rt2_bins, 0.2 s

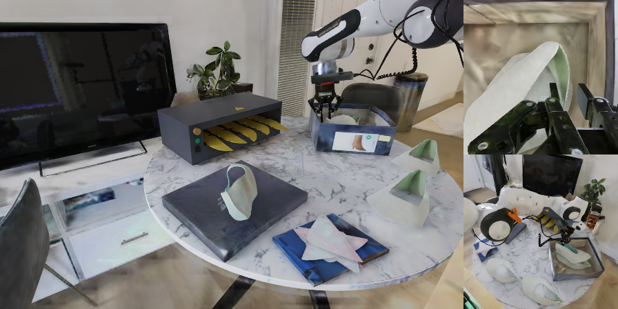R 662 -295 105, -25 9 -96, 76 64 -14, 26. Camera 144 627 445, 69 -56 -45, -64 -77 -2

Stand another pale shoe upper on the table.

0 128 128 128 128 128 128 178
